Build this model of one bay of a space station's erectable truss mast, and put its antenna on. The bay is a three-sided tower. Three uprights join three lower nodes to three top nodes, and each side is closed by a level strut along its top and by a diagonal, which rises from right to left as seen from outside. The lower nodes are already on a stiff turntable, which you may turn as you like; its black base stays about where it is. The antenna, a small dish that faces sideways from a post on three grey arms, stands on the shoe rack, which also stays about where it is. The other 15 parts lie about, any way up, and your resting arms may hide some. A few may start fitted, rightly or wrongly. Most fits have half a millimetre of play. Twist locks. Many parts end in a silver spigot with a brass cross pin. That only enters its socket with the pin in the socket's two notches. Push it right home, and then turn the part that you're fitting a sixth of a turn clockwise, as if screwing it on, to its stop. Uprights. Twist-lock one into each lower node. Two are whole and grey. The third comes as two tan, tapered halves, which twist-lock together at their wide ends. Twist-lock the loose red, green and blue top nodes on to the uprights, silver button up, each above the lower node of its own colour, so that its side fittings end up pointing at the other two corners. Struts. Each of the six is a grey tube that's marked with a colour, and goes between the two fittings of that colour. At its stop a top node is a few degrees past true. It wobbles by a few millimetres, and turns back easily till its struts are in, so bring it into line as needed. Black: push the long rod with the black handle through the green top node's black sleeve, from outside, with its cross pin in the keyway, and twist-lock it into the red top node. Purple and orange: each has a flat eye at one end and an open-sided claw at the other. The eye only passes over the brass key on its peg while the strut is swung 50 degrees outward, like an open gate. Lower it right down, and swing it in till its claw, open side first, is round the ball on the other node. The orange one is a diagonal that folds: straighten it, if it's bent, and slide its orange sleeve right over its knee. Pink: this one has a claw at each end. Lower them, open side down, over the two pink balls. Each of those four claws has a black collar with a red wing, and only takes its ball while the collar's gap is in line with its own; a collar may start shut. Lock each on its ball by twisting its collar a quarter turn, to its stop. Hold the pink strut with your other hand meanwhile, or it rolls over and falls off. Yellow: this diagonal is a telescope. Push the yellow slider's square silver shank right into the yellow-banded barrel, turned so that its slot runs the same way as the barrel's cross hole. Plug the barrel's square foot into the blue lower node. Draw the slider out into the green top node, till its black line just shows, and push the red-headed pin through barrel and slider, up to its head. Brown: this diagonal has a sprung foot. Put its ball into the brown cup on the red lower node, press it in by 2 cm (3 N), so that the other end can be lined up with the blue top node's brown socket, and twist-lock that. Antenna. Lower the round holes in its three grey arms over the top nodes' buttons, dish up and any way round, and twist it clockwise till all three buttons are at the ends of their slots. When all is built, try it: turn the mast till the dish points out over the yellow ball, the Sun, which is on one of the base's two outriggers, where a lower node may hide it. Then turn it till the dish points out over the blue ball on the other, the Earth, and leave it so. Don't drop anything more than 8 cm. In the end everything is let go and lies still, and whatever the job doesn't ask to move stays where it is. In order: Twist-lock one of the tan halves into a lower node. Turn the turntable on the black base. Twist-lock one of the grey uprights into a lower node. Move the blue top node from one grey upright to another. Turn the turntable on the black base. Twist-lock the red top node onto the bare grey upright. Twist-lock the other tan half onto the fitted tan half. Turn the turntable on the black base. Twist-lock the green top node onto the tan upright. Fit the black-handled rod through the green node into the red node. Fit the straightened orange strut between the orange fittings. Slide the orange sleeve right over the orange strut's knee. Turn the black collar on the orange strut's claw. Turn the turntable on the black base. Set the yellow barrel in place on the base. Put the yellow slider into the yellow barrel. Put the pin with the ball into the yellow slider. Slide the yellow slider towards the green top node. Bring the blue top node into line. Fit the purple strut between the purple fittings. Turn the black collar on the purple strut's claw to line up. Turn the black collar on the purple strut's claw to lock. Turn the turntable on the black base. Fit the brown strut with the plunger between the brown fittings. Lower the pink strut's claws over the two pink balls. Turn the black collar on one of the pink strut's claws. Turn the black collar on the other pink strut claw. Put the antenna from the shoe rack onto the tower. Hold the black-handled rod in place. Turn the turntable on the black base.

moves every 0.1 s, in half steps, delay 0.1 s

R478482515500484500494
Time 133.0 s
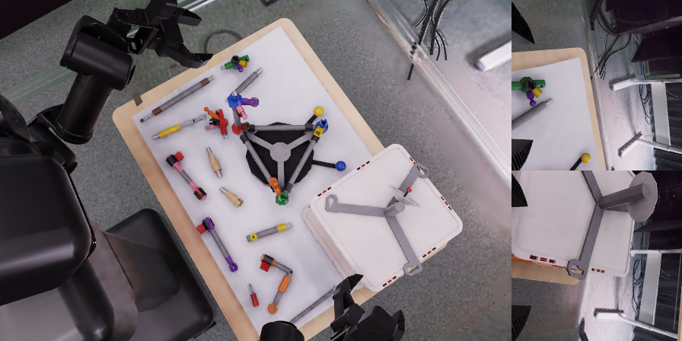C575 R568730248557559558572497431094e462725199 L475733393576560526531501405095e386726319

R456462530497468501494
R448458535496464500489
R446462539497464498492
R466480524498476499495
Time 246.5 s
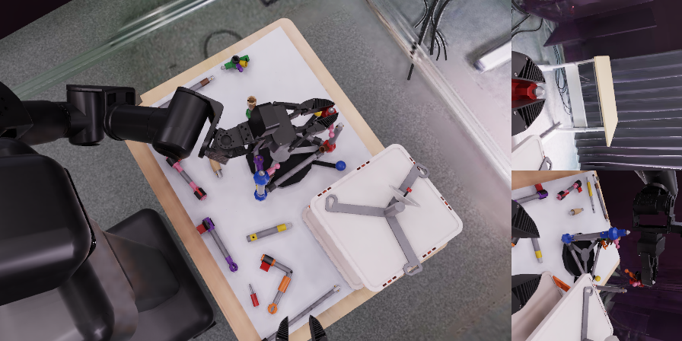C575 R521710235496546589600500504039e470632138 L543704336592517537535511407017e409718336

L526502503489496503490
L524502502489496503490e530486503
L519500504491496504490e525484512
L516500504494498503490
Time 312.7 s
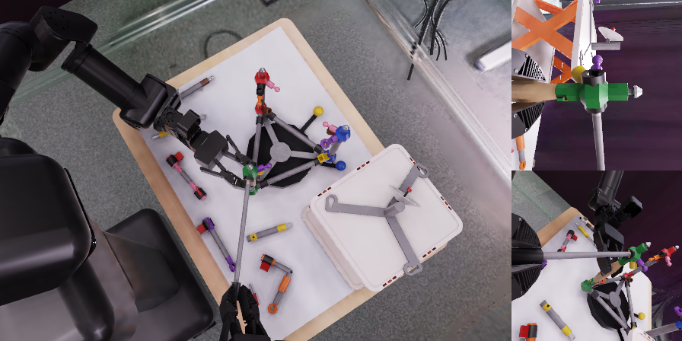C575 R491719248480550585586550490017e473630140 L502738304579500439439501421022e391694368

R503500511
R503500511
R502500513
R502500513
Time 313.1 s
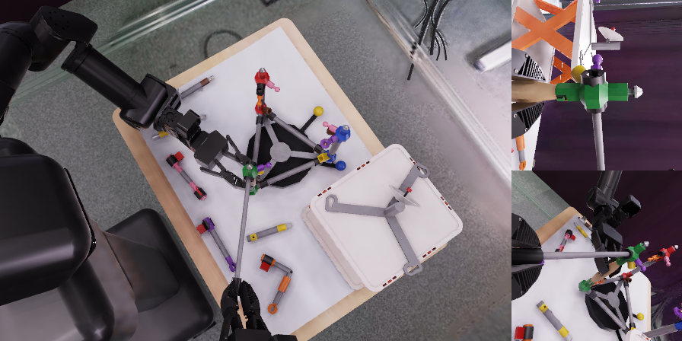C575 R492719250481550585586550490018e475631140 L502738304579500439439501421022e391694368

R501500510
R501500510
R502500513
R503500511
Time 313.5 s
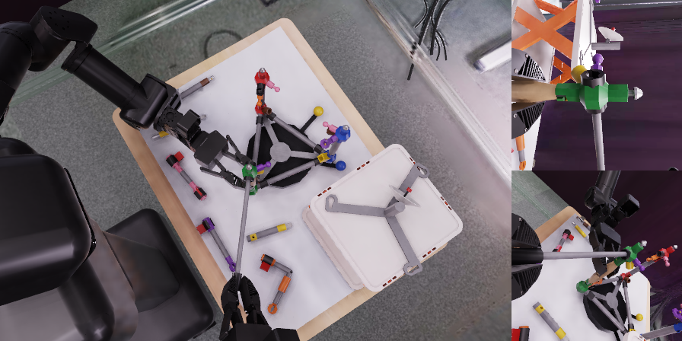C575 R492719252481550585586550490018e476633140 L502738304579500439439501421022e391694368

R503500511
R503500511
R503500511
R503500511
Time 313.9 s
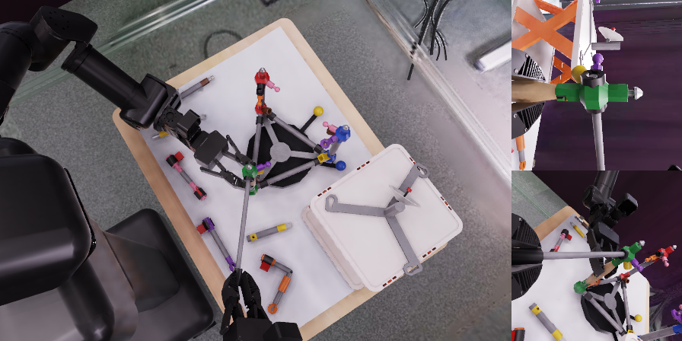C575 R492719255480550585586550490018e478635140 L502738304579500439439501421022e391694368

R503500511
R503500511
R503502511
R503502511
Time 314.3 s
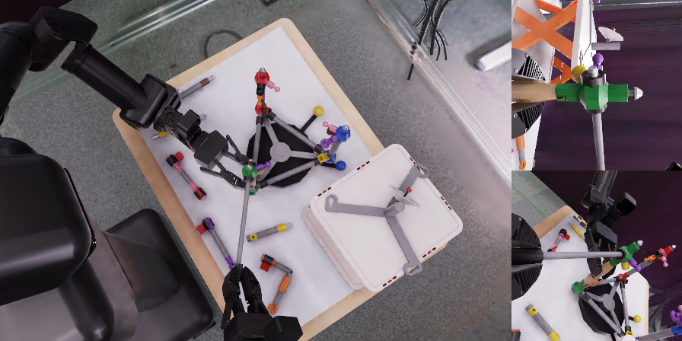C575 R492719257481550585586550490018e479636141 L502738304579500439439501421022e391694368

R503500511
R502500505
hold
hold
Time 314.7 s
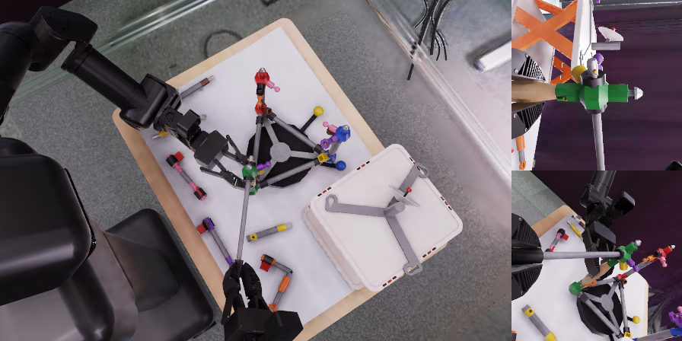C575 R492719259481550585586550490018e481638141 L502738304579500439439501421022e391694368

hold
R502500517
R502500538
R502498547
R502498545499500502490
R504498546
